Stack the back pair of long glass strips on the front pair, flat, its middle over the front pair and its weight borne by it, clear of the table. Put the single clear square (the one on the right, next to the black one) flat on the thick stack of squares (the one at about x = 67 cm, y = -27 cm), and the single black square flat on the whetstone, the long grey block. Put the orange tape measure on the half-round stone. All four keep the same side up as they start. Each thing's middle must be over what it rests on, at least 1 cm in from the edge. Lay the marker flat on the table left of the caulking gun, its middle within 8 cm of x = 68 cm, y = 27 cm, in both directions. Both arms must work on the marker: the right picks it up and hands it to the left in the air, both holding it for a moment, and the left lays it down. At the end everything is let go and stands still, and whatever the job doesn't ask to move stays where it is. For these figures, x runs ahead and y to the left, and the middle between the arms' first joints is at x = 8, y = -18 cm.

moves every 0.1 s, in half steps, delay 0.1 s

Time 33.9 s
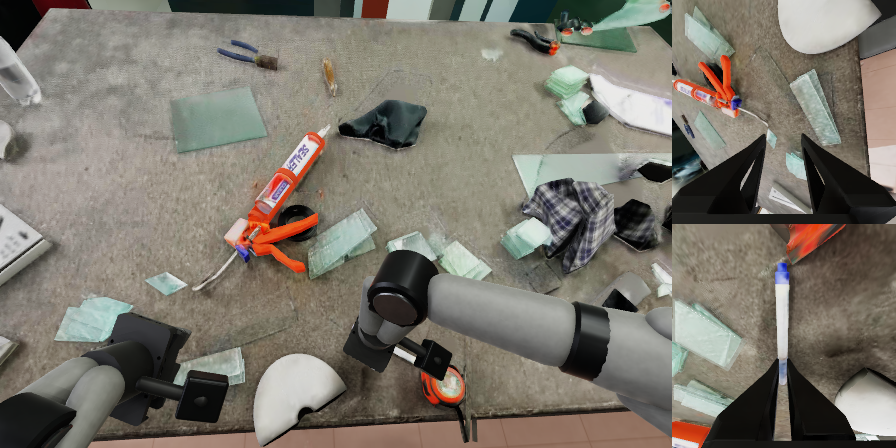C557 R527650289506599513454514412009e584560252 L458622277516589542474545414042e434525187

R475426510
R467410520e475426512
R469432514491510513491e487436507
R475454512482520525491
R491474509474530532491
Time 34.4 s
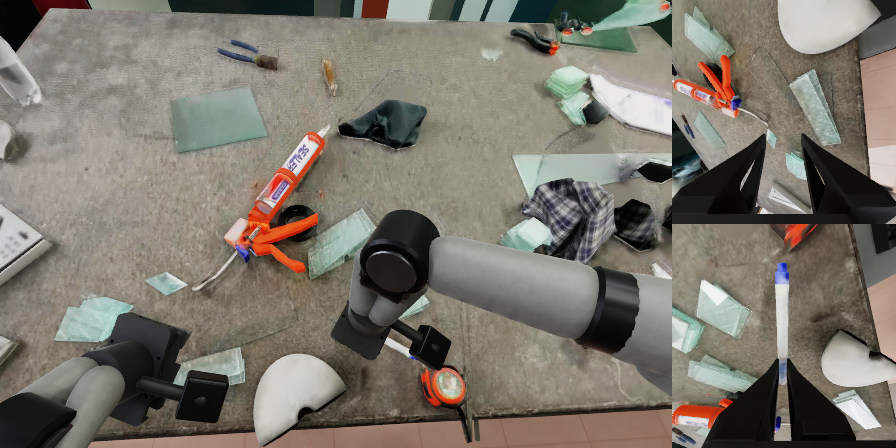C557 R521635290500600507450507413009e582551254 L458622276516589542474545414042e434525187

R496480504470532534491
R490480501470532534491e522498498 L526496496510510499500
R486476501470532534491e518498497 L555492494518520497500
R484472503470530534492 L593484488528532496500
R479466509471532536492 L611480488536540497500
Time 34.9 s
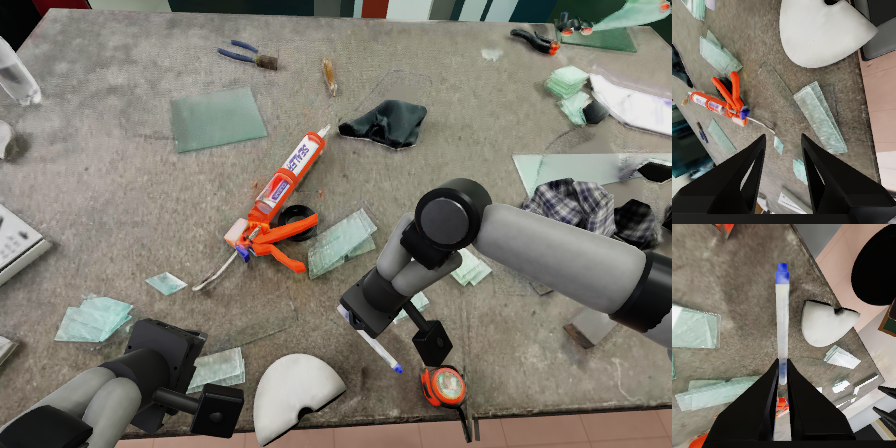C557 R518630290470594485433468433009e588552253 L466621276521585548467552421042e434526187

R480470505470532534492 L624482481538544497500
R480470503468530534492 L621482484540542497500
R479468507470530534492 L627478487540542495500
R479468507472530534492 L629478487539544493500
R486476505478524527492 L601482489530534494500
